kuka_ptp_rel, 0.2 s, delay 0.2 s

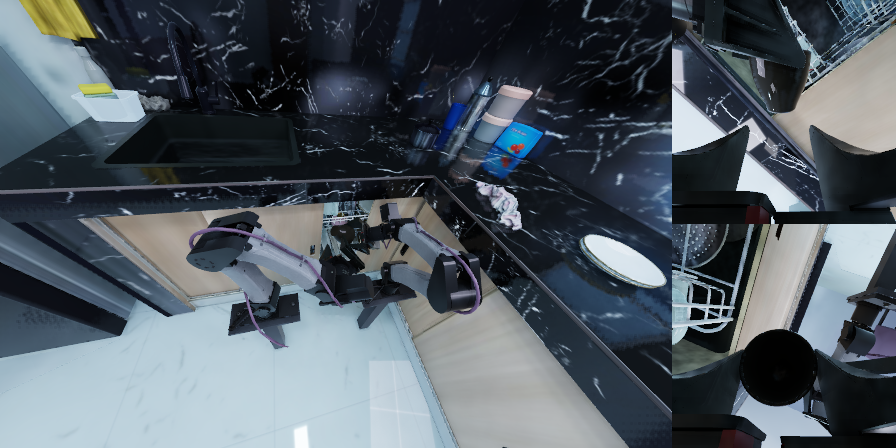R joints -2 48 25 -38 -52 102, 177 -79 -225, 33 78 -53, -93 16 -34, 78. L joints -106 76 36 -18 -78 73, 109 -23 -179, 91 -37 -18, 12 65 -75, 69. Camera -260 122 335, 65 -23 -72, -22 -97 11

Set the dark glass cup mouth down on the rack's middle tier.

R: PTP_REL {A1 -0.05, A2 0.43, A3 -0.08, A4 0.10, A5 -0.16, A6 -0.38}
R: GRIP(37.7)
L: PTP_REL {A1 0.07, A2 -0.48, A3 -0.44, A4 0.97, A5 0.18, A6 1.37}
L: GRIP(69.9)
